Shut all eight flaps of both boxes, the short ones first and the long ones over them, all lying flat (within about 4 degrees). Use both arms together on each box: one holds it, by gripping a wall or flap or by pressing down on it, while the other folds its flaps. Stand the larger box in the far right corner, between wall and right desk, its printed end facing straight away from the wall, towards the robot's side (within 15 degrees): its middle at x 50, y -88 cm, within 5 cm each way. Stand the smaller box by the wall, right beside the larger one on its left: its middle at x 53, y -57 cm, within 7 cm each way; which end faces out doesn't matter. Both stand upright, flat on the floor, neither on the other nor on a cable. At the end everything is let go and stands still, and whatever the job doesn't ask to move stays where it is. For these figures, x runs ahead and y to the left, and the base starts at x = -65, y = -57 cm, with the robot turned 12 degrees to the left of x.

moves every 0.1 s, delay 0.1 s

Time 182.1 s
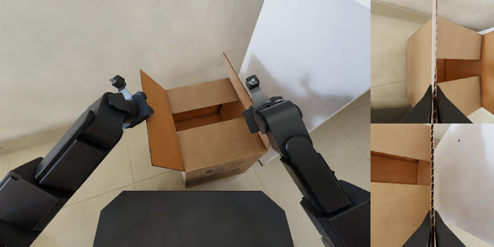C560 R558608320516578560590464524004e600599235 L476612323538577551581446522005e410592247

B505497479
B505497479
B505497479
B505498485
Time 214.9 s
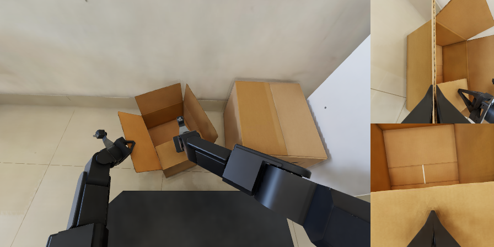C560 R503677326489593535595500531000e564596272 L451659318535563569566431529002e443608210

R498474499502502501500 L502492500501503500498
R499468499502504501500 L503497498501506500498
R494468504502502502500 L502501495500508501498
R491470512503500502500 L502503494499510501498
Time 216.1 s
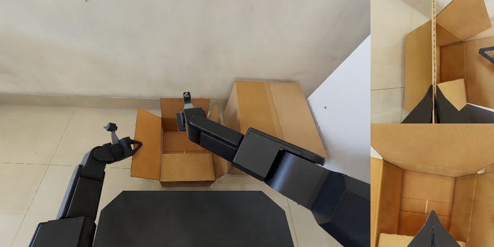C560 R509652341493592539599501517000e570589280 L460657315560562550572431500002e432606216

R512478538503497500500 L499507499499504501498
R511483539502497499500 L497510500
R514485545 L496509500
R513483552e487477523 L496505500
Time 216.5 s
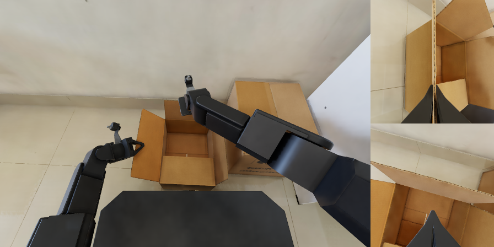C560 R510644353489590541597501523000e571583287 L461658315562562548572431498002e431606217

R508497548e476481520 L496502500
R502516538 L496502501
R505535510497503499500 L496502501
R512542492496504497500 L496502501
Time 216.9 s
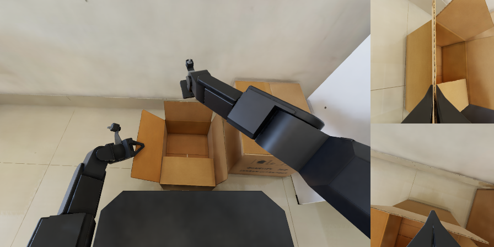C560 R510643370488589544597501524000e565577293 L461659315562563547572431498002e431606217

R507532463497502499500 L496501501
R504526437497501499500 L497500500
R493525426499497502500
R493539421497497501500
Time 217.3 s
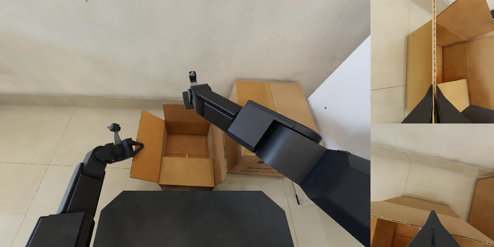C560 R513649358491588547598500518000e567584287 L461660315562563547572431498002e430605218

R495561427495497499500
R496581429492496498500
R500500500500500500500 L500500500 B500500500
R500500500500500500500
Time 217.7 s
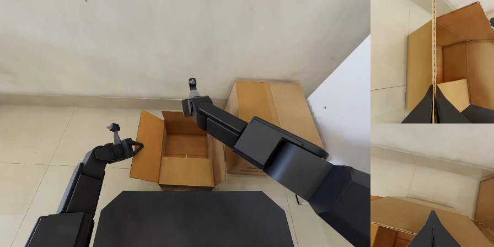C560 R511656349489588547598502520000e571588282 L460660315561563547573431498002e430605218

R497456549517500503500
R498479520507500502500
R499508491
R501508492
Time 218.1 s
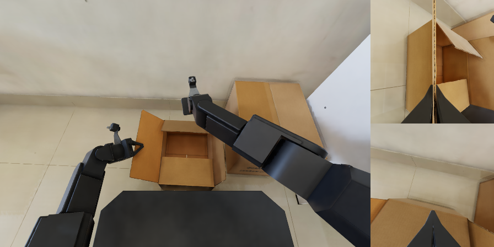C560 R511649357488583554598502519000e570588282 L460660315562563547572431498002e430605218

R501503496
R501502497
R501502498
R501502498
R501501498
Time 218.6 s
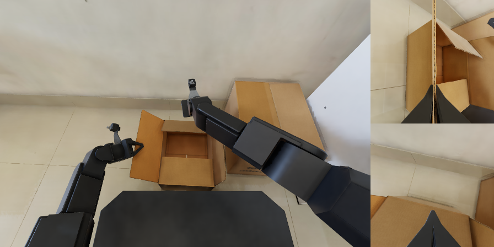C560 R511650355488584554598502519000e570589281 L460660315562563547572431498002e430605218

hold
hold
hold
hold
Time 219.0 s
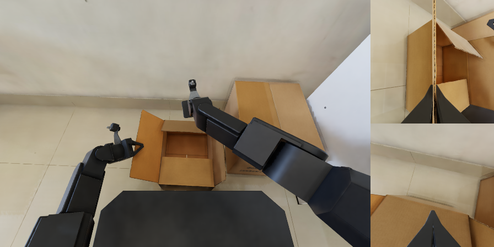C560 R511651355488584553598501519000e571589281 L460660315562563547572431498002e430605218

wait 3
R501505489497500499500
R503510477494500499500
R504518465491499498500
R506522461490499497500
R503528467495499498500
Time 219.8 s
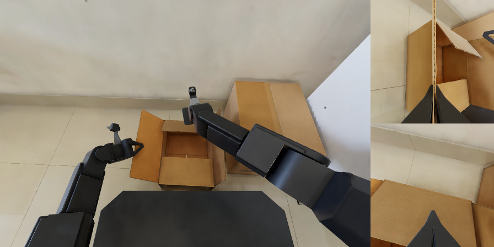C560 R512656345490589545598501520000e572591278 L460660315562563547572431498002e430605218

R500532473
R501539477
R502544482
R503535490497502498500
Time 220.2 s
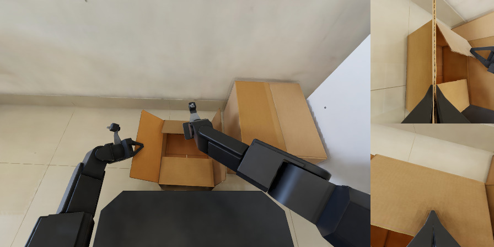C560 R513667336489589545598501522000e573595272 L460660315562563547572431498002e430605218

R501524494496502499500
R500516498
R501513500
R501509501
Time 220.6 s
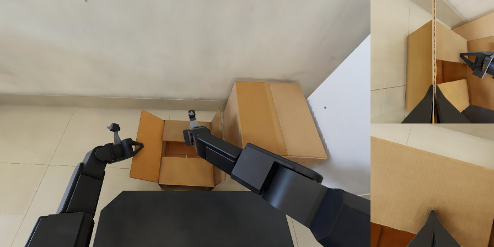C560 R513676333490590543597500522000e569597270 L460660315562563547572431498002e430605218

R501504501
R500502501
R500501502
R500501502
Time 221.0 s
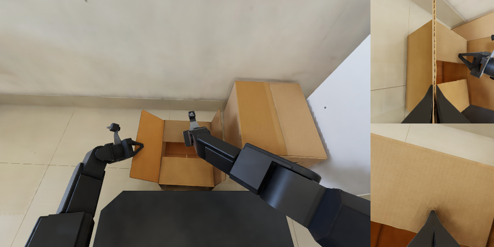C560 R513677333491590543598500522000e568597270 L460660315562563547572431498002e430605218

R500501502
hold
hold
hold
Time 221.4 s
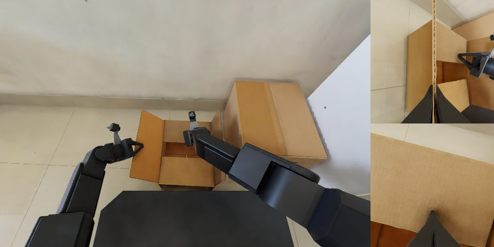C560 R513677333491590542598500521000e568597270 L460660315562563547572431498002e430605218

hold
hold
R500485500
R501471499
R504455486503500502500
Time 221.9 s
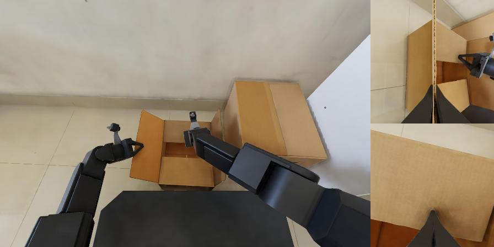C560 R514676332493592539598500518000e569597270 L460660315562563547572431498002e430605218

R515452470503503502500
R520455452502503503500
R518457443501503503500
R516453444501503503500
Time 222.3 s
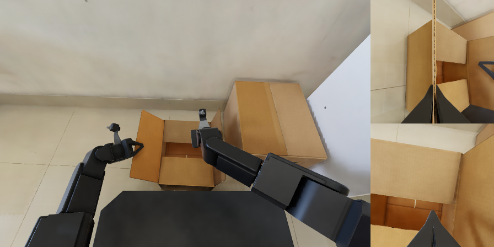C560 R525658319499591541600498508000e584598262 L460660315562563547572431498002e430605218

R515452446501503503500
R518455448501503503500e532497475
R521459447500504503500e531496475
R533475459499502504500
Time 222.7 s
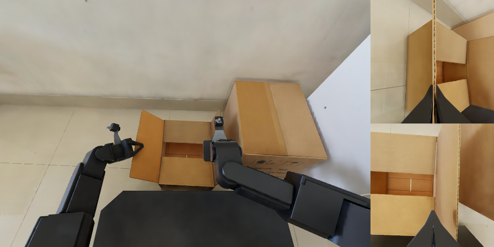C560 R534642301503591541600498497000e598596253 L460660315562563547572431498002e430605218

R542485476500497503500
R543506489
R529521496
R500530495
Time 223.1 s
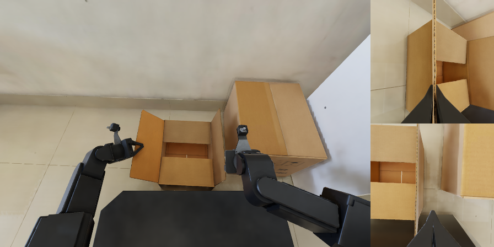C560 R547643296498591542600502501000e608594244 L460660315562563547572431498002e430605218

R488534496
R459522498e458523501
R442510497e446524510
R437513497
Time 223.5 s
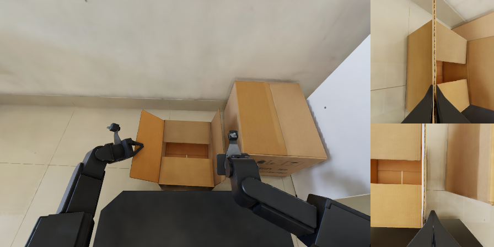C560 R535651296501591541600501497000e598600242 L460660315562563547572431498002e430605218

R442521499
R466540500
R479556498
R503553490497502497500
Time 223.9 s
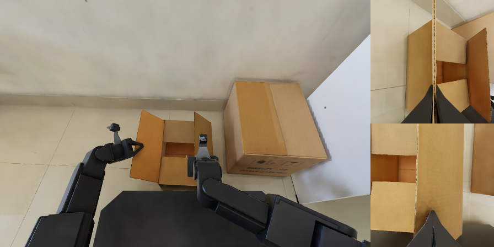C560 R517660297496590543600503501000e581606243 L460660315562563547572431498002e430605218

R518545482496502496500
R516523488498501497500 L501495501
R512511495 L501491503
R511502509 L505492512
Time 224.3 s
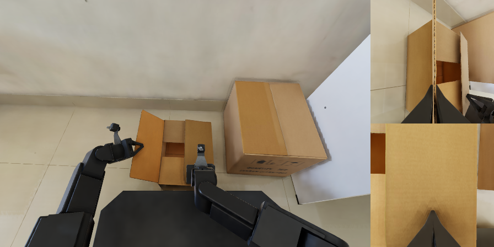C560 R518673294499591541600501499000e577608239 L460659315561563547573431498002e430605219

R514501518 L508494520
R521500533 L514495534
R526499544e509494519 L520498541
R530499549e509492522 L525499545
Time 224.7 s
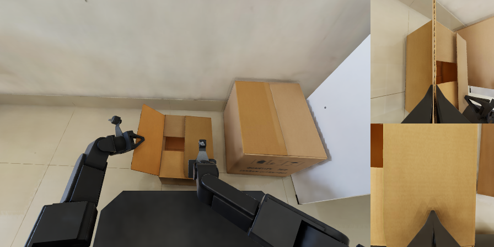C560 R521673303497592540600503500000e578606244 L463657326561564548573432498002e432606228

R530501548 L525501546
R528501546 L524501544
R530500545 L523502541
R528501536 L519503532
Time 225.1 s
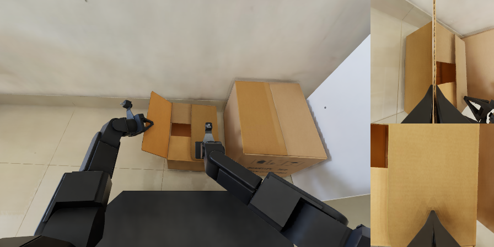C560 R528673320498591541600503500000e579604252 L470656344561563548573432497002e436604245

R524502529 L516504524
R517502517 L511508512
R513501509 L509512504
R508500503 L507510499
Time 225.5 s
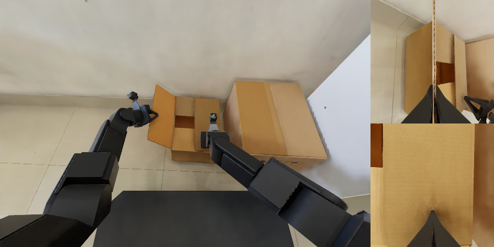C560 R532673327499592540600501499000e580601258 L473658351561563549573431497002e438602254

R507500502 L506506498
R507499503 L506501499
R507499502 L507500499
R507499502 L506500499
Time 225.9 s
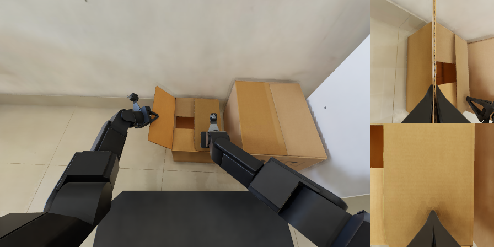C560 R532674327499592540600501499000e580601258 L473659351561563548573431498002e438602255

R506499502 L506500499
R504499502 L506500500
R501499502 L504500500
hold
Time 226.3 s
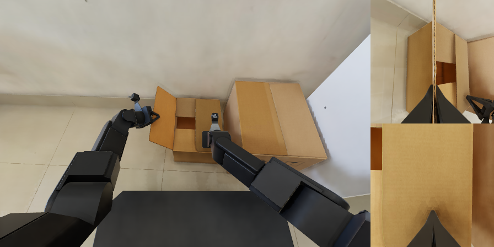C560 R534673328500591540600500499000e581601258 L475659351561563548572431498002e438602255

hold
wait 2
R501504499
R502507498
R503510497
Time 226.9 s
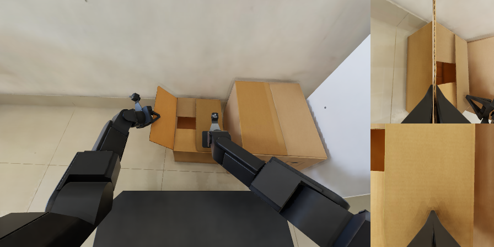C560 R534674328500591541600500499000e581601258 L475659351561563548572431498002e438602255

R502511496
R500508496 L500500500500501500523
R498505496 L500500500500501500523
R497503496 L499499501500500500518
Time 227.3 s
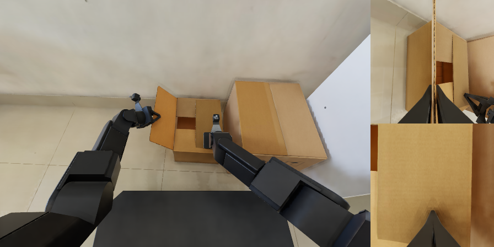C560 R536676328501591541600500499000e581601258 L475660351562563547572431497021e438602255

R498503496
R498503496
R498503496
R498502497
R498502497 L509492498501502502540
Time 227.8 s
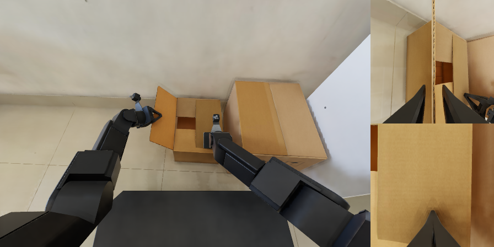C560 R536676329501591541600500499000e581601258 L475659351562563547572431497023e439602255

R497502497 L520484496501504503540
R498502497 L539469494504507504534
R498502497 L551463490504509505514
R498502497 L559465489507512507505
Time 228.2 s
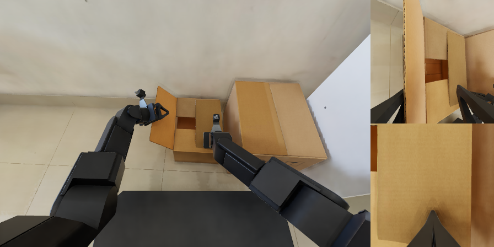C560 R536676329501591541600500499000e581601258 L482653349560567543576436493066e442603254

R498502497 L560471491508515509500
R498502497 L561491489507518511500
R498502497 L560507488507519513500
R498501497 L550528490504516510500
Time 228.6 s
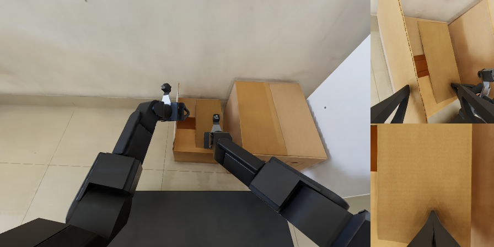C560 R536676329501591541600500499000e581601258 L506648344556574536582453468068e450604255

R498501497 L540541492502512507500
R498501498 L518552493499505505500
R498501498 L506553492497501502500
R498501497 L499541493496500502500
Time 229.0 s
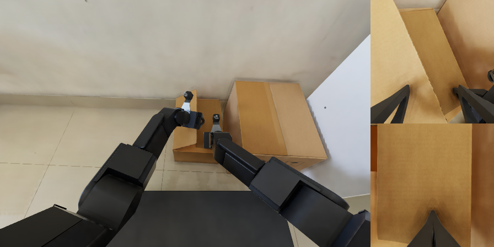C560 R536676329501591541600500499000e581601258 L517660344556575535581459457068e455602261

R498501497 L499526494496500502500
R498501498 L503514497
R498501498 L505510499e500494512
R498501498 L504511498e500493512
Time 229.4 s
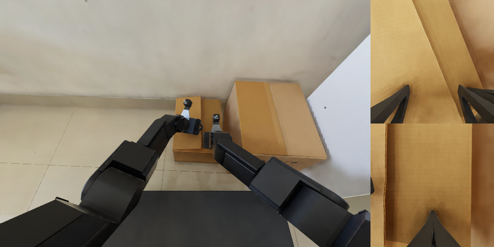C560 R536676329501591541600500499000e581601258 L518670343556576533581458459068e456600265

R498501498 L499512498
R498501498 L496510499
R498501498 L496506498
R498501497 L497504498
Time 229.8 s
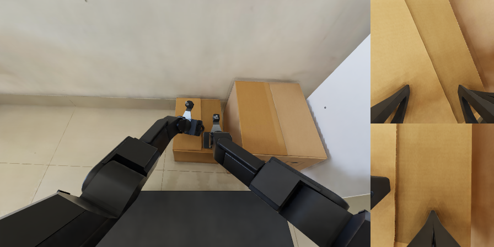C560 R536676329501591541600500499000e581601258 L518672343556576533581459458068e456599268

R498501498 L498503498
R498501498 L497504497
R498501498 L498503498
R498501498 L498503498
R498501498 L498503498
R498501498 L498503498
R498501498 L499502498
R498501498 L499502499
R498501498
R498501498 L499502499
R498501498 L499502498
R498501498 L499502499
R498501498
R498501498 L499501499
R498501498 L498502498
R499501498 L499501499
R498501498
R498491498 L499488499
R498480498 L498476499
R498461494 L488462492502500498500
R496445493504498502500 L474453489503499498500
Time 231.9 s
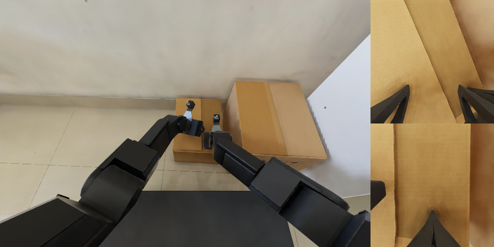C560 R536673326503593537600498496000e583601257 L518667338554579528581459458068e453601262

R497440484505498503500 L457452485505498497500
R495441475505497503500 L452455480506499497500
R491446468504496503500 L451458476505499498500
R491448467504496503500 L452459475504499498500
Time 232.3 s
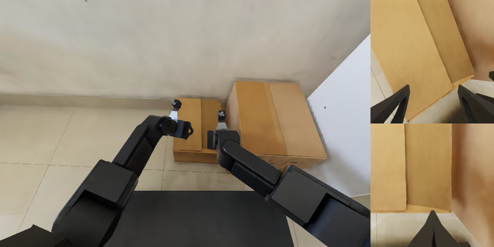C560 R537654316504592538600498495000e591600253 L500655328554579529581459459068e440605246

R492457475504497503500e514497490 L463464482504499498500
R494466481503497503500e511498492 L471471488505500499500
R496480489502498502500 L487480495504500499500
R499487498503498501500 L494488499
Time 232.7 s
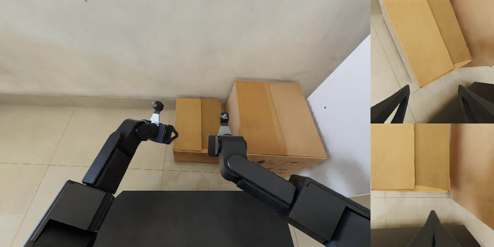C560 R535644308501592539600500497000e594600250 L488647322554578531581460458068e431605236

R501491500 L499491501
R501492500 L499492502
R501492500 L499493502
R501492500 L499493502
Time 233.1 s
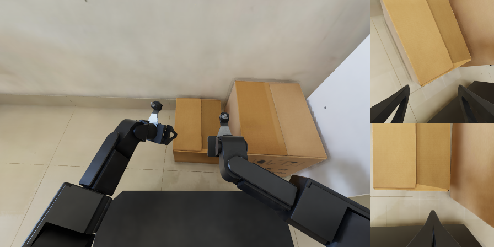C560 R535644308501592540600500498000e595599250 L489646322555578532581460458068e430605235

R501493501 L499494501
R500496501 L499496500
R499497501
R500498501
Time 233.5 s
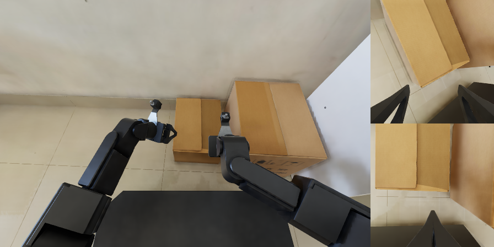C560 R535642308501591541600500498000e596599250 L489645323555577533581460457068e430605235

R500498501
hold
hold
hold
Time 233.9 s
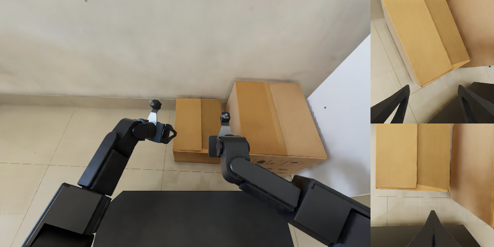C560 R535642308500591541600500498000e596599250 L488645322555577533581460458068e430605235

hold
hold
hold
hold
